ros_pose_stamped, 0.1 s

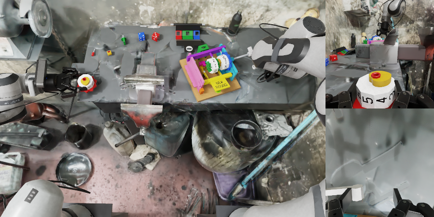R 626 -425 61, 16 4 -99, -94 -29 -17, 72. L 558 332 62, 11 -99 -10, -99 -11 0, 63. Camera 72 -2 922, 39 0 -92, 2 -100 1
right_pose: {position: {x: 0.6255, y: -0.4249, z: 0.0612}, orientation: {x: -0.803, y: 0.590, z: -0.054, w: 0.066}}
right_gripper: {position: 0.0722}
left_pose: {position: {x: 0.5577, y: 0.3319, z: 0.0615}, orientation: {x: 0.551, y: -0.496, z: 0.501, w: 0.447}}
left_gripper: {position: 0.0629}

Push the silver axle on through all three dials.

right_pose: {position: {x: 0.6254, y: -0.4262, z: 0.0578}, orientation: {x: -0.802, y: 0.590, z: -0.054, w: 0.071}}
right_gripper: {position: 0.0724}
left_pose: {position: {x: 0.5578, y: 0.3320, z: 0.0616}, orientation: {x: 0.551, y: -0.496, z: 0.501, w: 0.447}}
left_gripper: {position: 0.0223}
